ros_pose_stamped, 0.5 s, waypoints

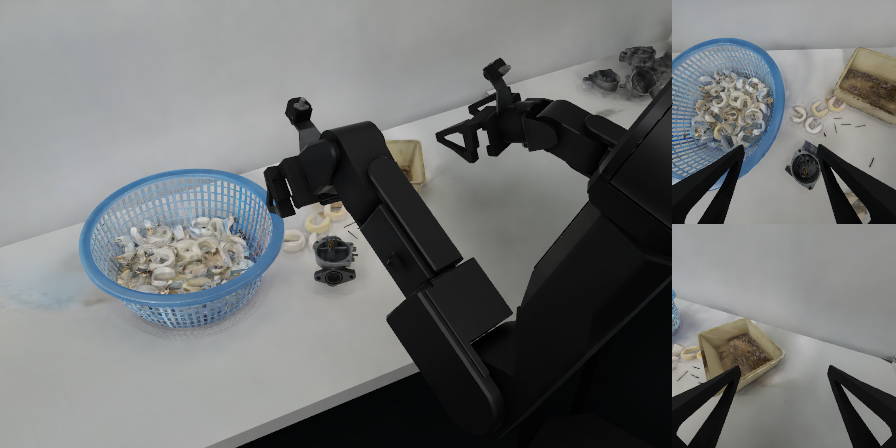R 445 -225 113, 94 1 -35, 1 -100 1, 99. L 494 121 147, 61 -11 -79, -32 -94 -12, 81. Camera -98 795 839, 48 -61 -64, -79 -62 0
right_pose: {position: {x: 0.4448, y: -0.2249, z: 0.1134}, orientation: {x: 0.820, y: 0.007, z: 0.572, w: 0.001}}
right_gripper: {position: 0.0989}
left_pose: {position: {x: 0.4939, y: 0.1207, z: 0.1473}, orientation: {x: -0.929, y: 0.175, z: -0.327, w: 0.002}}
left_gripper: {position: 0.0814}

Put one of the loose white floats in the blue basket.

left_pose: {position: {x: 0.5412, y: 0.0260, z: 0.1300}, orientation: {x: -0.921, y: 0.324, z: -0.218, w: -0.005}}
left_gripper: {position: 0.0718}
